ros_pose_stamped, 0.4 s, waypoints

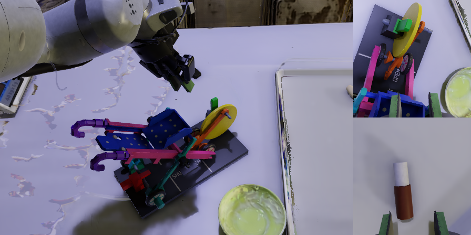R 346 -497 69, 19 21 -96, 72 -70 -1, 43. L 545 103 269, 4 -38 -92, -44 -84 32, 30. Camera -8 13 846, 62 13 -78, 9 -99 -9
right_pose: {position: {x: 0.3463, y: -0.4974, z: 0.0694}, orientation: {x: -0.912, y: -0.385, z: -0.128, w: 0.062}}
right_gripper: {position: 0.0430}
left_pose: {position: {x: 0.5452, y: 0.1033, z: 0.2686}, orientation: {x: 0.957, y: -0.216, z: 0.065, w: 0.184}}
left_gripper: {position: 0.0295}

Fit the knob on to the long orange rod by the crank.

right_pose: {position: {x: 0.3313, y: -0.4968, z: 0.0724}, orientation: {x: -0.905, y: -0.405, z: -0.121, w: 0.055}}
right_gripper: {position: 0.0432}
left_pose: {position: {x: 0.5449, y: 0.1032, z: 0.2688}, orientation: {x: 0.957, y: -0.216, z: 0.065, w: 0.185}}
left_gripper: {position: 0.0289}
